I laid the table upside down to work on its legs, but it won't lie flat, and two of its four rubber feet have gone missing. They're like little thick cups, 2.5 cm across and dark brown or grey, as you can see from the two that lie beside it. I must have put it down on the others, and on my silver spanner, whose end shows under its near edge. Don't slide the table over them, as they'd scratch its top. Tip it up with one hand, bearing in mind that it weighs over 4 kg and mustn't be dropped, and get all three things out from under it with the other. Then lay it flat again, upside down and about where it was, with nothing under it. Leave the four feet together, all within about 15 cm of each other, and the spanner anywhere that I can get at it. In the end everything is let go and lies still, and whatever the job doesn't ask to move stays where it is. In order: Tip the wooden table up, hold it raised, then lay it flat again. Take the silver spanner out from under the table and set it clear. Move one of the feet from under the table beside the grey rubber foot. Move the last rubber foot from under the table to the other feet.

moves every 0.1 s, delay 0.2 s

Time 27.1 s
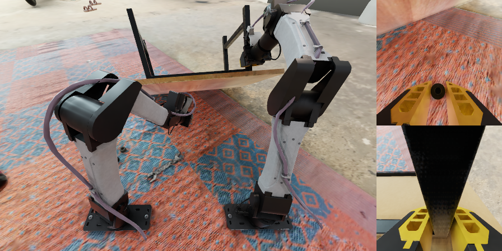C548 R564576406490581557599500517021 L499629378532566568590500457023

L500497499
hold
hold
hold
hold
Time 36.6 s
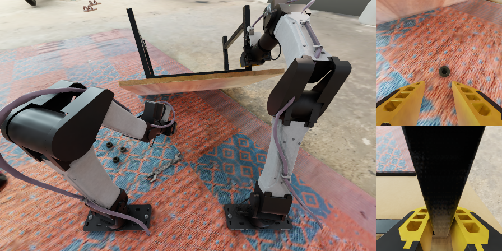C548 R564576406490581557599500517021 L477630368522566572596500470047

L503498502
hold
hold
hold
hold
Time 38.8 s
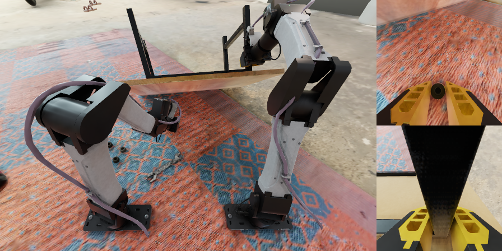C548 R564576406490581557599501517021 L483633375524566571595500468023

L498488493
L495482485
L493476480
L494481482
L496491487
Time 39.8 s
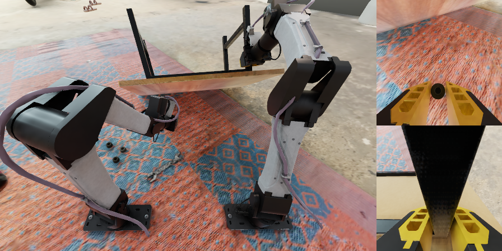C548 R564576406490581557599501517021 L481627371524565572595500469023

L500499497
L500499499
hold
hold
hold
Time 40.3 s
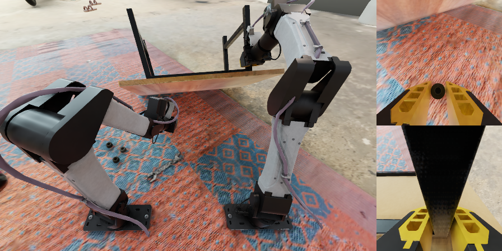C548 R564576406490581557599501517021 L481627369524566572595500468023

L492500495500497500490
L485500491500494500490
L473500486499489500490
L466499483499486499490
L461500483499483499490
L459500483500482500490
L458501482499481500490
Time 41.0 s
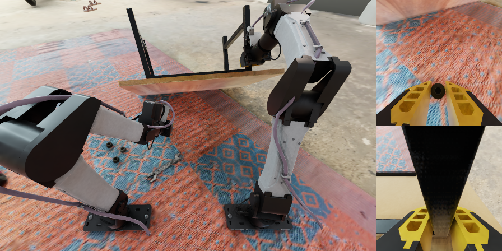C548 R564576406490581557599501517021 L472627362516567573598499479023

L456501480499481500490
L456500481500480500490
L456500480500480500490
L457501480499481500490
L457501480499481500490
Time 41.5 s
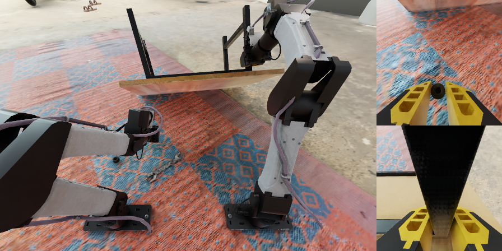C548 R564576406490581557599501517021 L457627352499567574600499502023

L458501480499481500490
L459502480499481500490
L459502479499481500490
L458502478499482500490
L459501478499482500490
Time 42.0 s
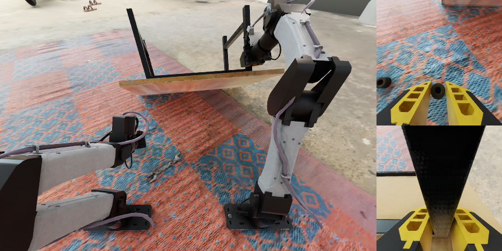C548 R564576406490581557599501517021 L441627343482568571597499526023

L460501478499483500490
L460502478498483500490
L460503477498483500490
L462504478498485500490
L467505479498487500490
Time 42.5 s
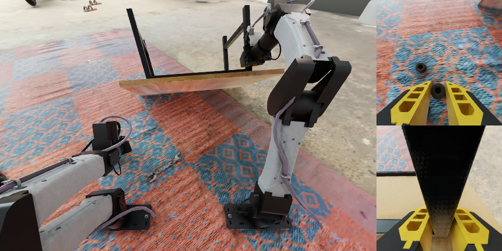C548 R564576406490581557599501517021 L424626333464569563587499550023

L473507482497490500490
L479507486497493499490
L486506490497496499490
L491509495
L493513498
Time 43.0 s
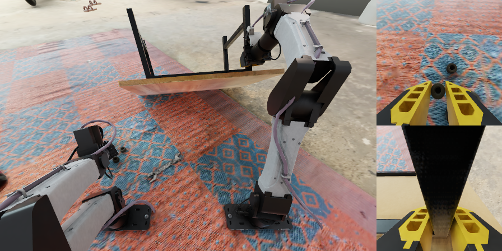C548 R564576406490581557599501517021 L412627326453569555576499566023

L494515499497501500490
L496516498496501499490
L496514498496501499490
L496513498497500499490
L496513498
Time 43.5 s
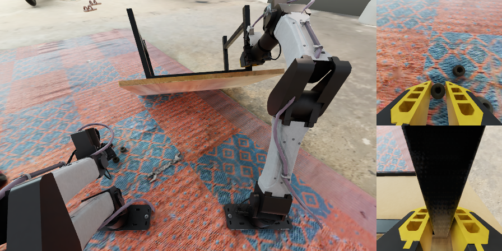C548 R564576406490581557599501517021 L409630326452569554575499567023

L497512498497500500490
L498510497497501499490
L499507498497501499490
L499505499
L499505499
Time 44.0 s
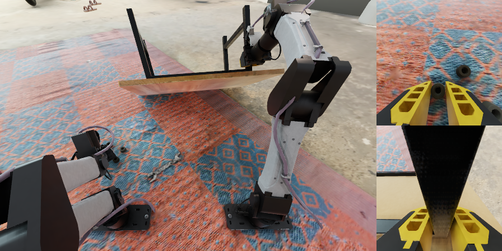C548 R564576406490581557599501517021 L408632325452569554574499568023

L499505499
L499503500
L500503499
L500502499
L501502499
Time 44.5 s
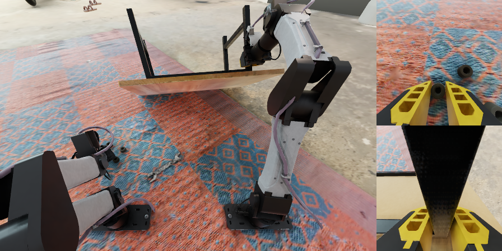C548 R564576406490581557599501517021 L408633326452570554574500567023

L501502499
L501502499
L500502499
L500502499
L501502499
L501502499
L501502499
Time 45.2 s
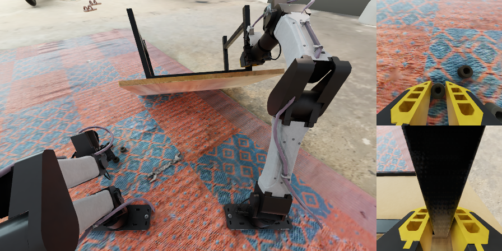C548 R564576406490581557599501517021 L408633326452570554575500567023

L501502499499500500521
L501501499499500500521
L501501499500500500516
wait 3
R501505495503500500490 L500489500
R502510489506500500490 L500480500
R503518481509500501490 L497468501
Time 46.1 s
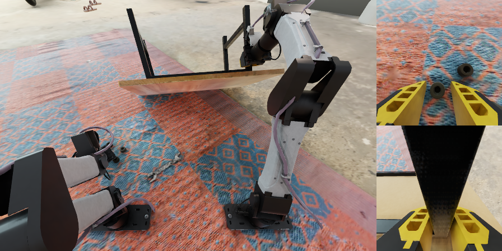C548 R564576406490581558599501517021 L409634325454572552575500566042

R503522477511500501490 L492457507504500503500
R504525476512500502490 L486446510507500504512
R504526477513500502490 L483443510508500505512
R503527478513500502490 L484446507508501505512
R503528479513500502490 L486450507507502504507
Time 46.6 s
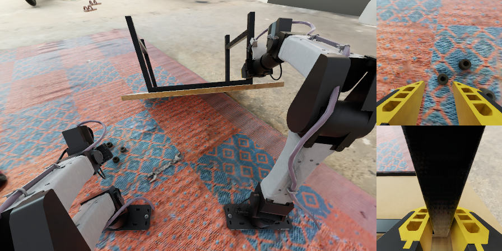C548 R565584396488570570599500517021 L408625321454575548573502568054

R503529481512500502490 L490462508506503504500
R503529482513500502490 L493472510506503504500
R503531484513500502490 L496480508505503503500
R503532485513500502490 L496482507504502503500
R503532487513500502490 L495481508505501504500
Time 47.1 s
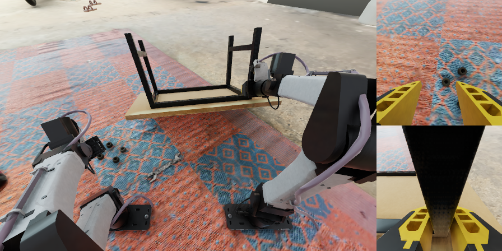C548 R567596387486554583599500517021 L406617320454574550574500567060

R503533488513500502490 L494481508505501504500
R503531490512500502490 L495484507504501503500
R503530494511500502490 L497490505503500502500
R503528497510500502490 L498495503
R503526499509500502490 L499498501
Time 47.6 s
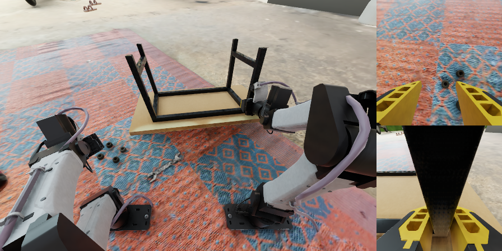C548 R567608380485538591599500516021 L405613322453571553575500566060

R503523500508500502490
R502520500508500502490
R502514501506500502490
R501513500505501502490
R501512500506501502490
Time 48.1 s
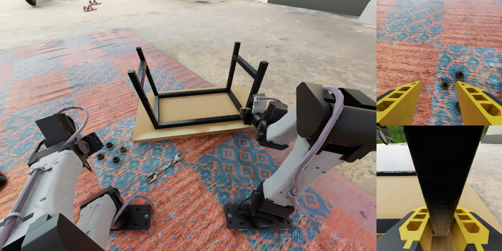C548 R568616379484528595599500517021 L405612322453571553575500566060

R501513499506501502490
R501509500505501501490
R500508500505501501490
R501509499506501502490
R501510499506501502490
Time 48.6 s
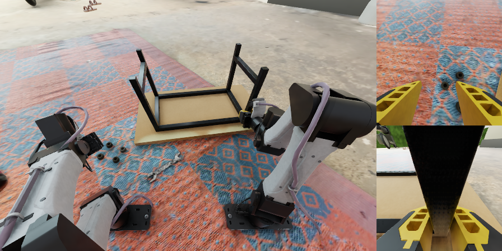C548 R568619379483524596599500517021 L405612322453570553575500566060

R501507499505501502490
R500505499504501501490
R499505499503501501490
R500505499503501501490
R500505499503501501490
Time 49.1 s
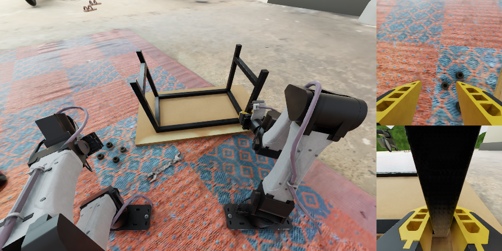C548 R568620379483520596599500517021 L405612322453570553575500567060

R500505499
R500505499
R500505499
R500505499
R501505499
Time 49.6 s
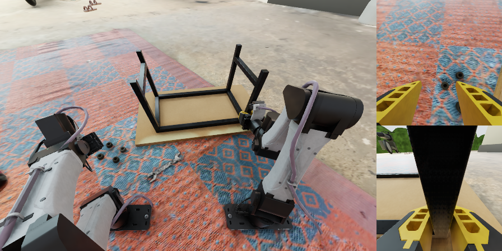C548 R568620379483518597599501517021 L405612322453570553575500567060

R501505499
R501505499
R500505499
R500505499
R500505499500501500539
R501505499500501500539
R501510498498501498528
R501523493494501493500
R501522493494501491500
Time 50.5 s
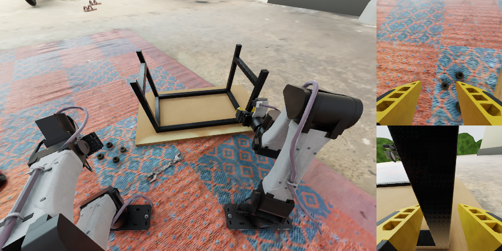C548 R568615381482511598598508517059 L405612322453570553575500567060

R501522493494501491500
R501520493495501491500
R503511484495501492500
R505500475494501493500
R507483468494500493500
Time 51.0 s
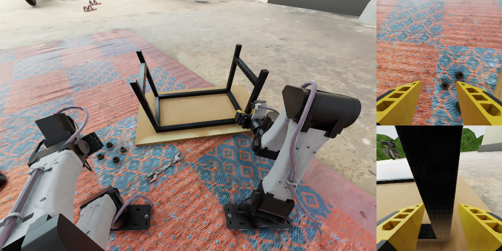C548 R568621378482518597598506517059 L405612322453570553575500567060

R510462467497500492500
R507449468495498491500
R504442469492496490500
R504440477495495489500
R507436490501495488500
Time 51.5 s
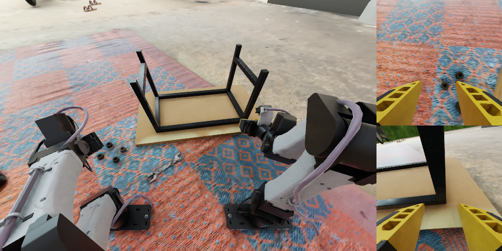C548 R570619360484545588599512511059 L405612322453570553575500567060

R507451501505495489500
R505466505507496491500
R503477506506496494500
R502480505505497495500
R502479506506497495500
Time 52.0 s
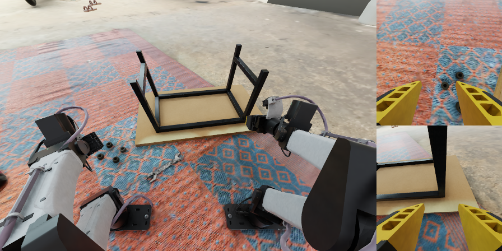C548 R571608356485551585599506514059 L405612322453570553575500567060

R502478506507497495500
R501482505506498497500
R500488503504499498500
R500494502
R500497501
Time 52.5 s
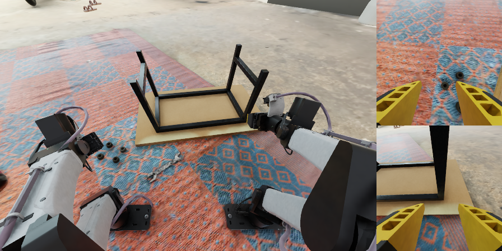C548 R572603357485547587599502516059 L405612322453570553575500567060

R500498501
hold
hold
hold
hold
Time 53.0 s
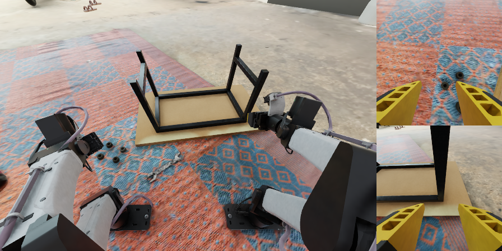C548 R572603358485546587599501516059 L405612322453570553575500567060

hold
hold
hold
hold
hold
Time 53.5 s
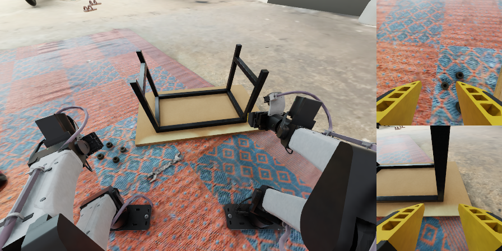C548 R572603358485546587599501516059 L405612322453570553575500567060

hold
hold
hold
hold
hold
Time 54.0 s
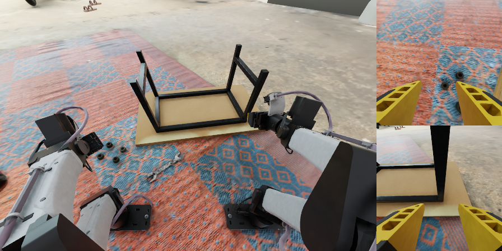C548 R572603358485546587599501516059 L405612322453570553575500567060

done
